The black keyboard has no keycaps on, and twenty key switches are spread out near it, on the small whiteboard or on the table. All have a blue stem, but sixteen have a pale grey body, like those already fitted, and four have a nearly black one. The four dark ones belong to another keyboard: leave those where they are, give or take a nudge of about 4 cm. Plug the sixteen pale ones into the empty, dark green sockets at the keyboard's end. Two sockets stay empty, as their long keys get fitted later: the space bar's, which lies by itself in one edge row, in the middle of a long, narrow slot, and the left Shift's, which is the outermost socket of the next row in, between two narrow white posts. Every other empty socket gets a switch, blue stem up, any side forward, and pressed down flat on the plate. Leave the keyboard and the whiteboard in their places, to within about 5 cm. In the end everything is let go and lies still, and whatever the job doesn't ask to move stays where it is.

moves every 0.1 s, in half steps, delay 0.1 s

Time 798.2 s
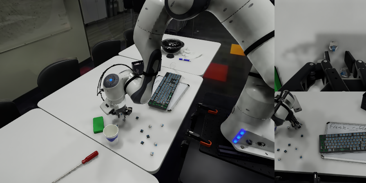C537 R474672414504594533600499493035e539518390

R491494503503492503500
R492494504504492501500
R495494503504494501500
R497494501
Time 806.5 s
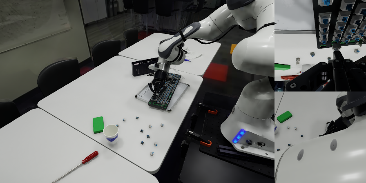C537 R524658437473569433589492456002e617533432

R500498492
R501500496
hold
hold
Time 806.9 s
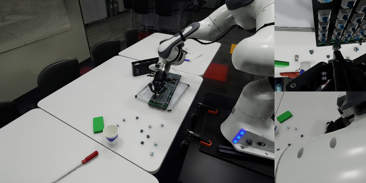C537 R524658436472567431590493457002e616533432

hold
hold
R504498499
R504498499
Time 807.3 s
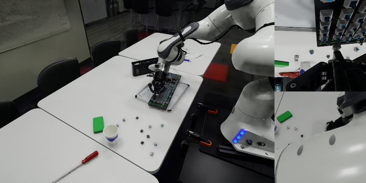C537 R524658436472567431590492457002e615533432

R504500501
R505502504
R505504504
R503506503
R501508503
R499508502
R498510499
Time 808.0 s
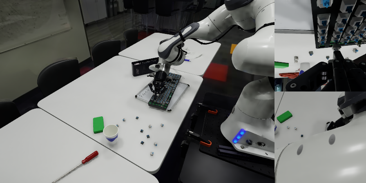C537 R525659436473567431590492457002e615533433

R498512499
R496512499
R496512501
R496512501
